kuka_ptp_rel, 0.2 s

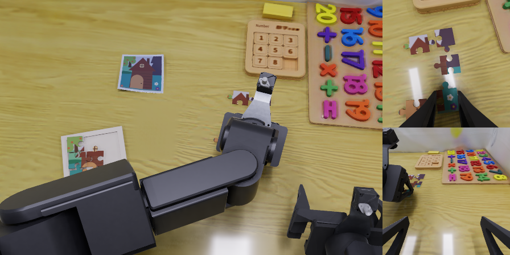R joints 13 12 7 -114 -10 -11 31, 387 -223 78, 93 1 -36, 0 -100 -3, 99. L joints 45 5 -73 66 45 52 -52, 512 -105 20, 53 -13 -84, -22 -97 1, 29. Camera 108 -27 760, 49 4 -87, 8 -100 0

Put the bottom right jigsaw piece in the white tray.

R: GRIP(99.7)
L: PTP_REL {A1 -0.10, A2 -4.59, A3 -0.95, A4 8.45, A5 -1.42, A6 4.66, A7 -3.84}
L: GRIP(23.6)
